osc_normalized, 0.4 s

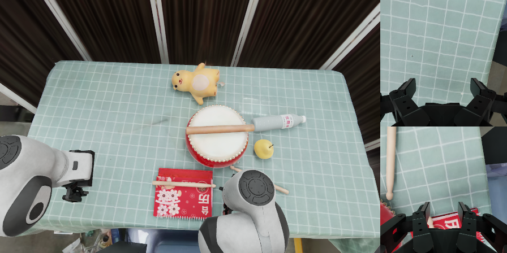R 306 -137 84, -2 -2 -100, -98 17 2, 45. L 314 331 150, 0 0 -100, -98 -18 0, 85. Camera 262 -3 827, 36 3 -93, 11 -99 1

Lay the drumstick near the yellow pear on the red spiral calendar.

[0.183, -0.315, 0.004, 0.005, 0.007, -0.099, -0.06, 0.000, 0.000, 0.000, 0.000, 0.000, 0.000, -1.00]
